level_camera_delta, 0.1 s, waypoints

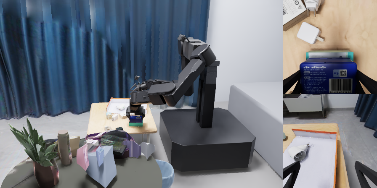R -84 717 2016, -92 39 -10, -9 3 100, 99. L -38 777 1638, 0 94 35, 100 1 -3, 82. Camera 824, 0 34 94, 100 0 0

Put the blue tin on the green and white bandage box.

L500500500500500500518
